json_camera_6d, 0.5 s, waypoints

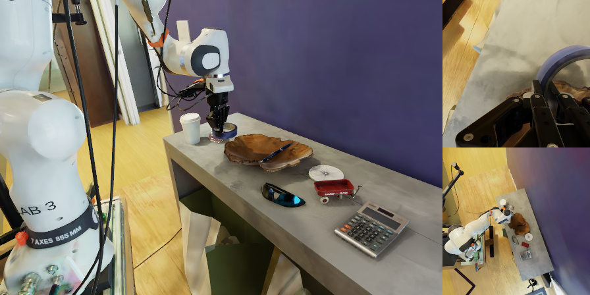R -7 -55 973, 6 89 46, 46 -43 78, 11. Camera 501, -9 -89 -45
{"arm": {"position": [-0.007, -0.055, 0.973], "rotation": [-0.887, -0.169, 0.431, 0.459, -0.434, 0.775], "gripper": 0.011}}

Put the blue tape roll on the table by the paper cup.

{"arm": {"position": [-0.075, -0.037, 1.010], "rotation": [-0.877, -0.151, 0.457, 0.473, -0.440, 0.763], "gripper": 0.000}}
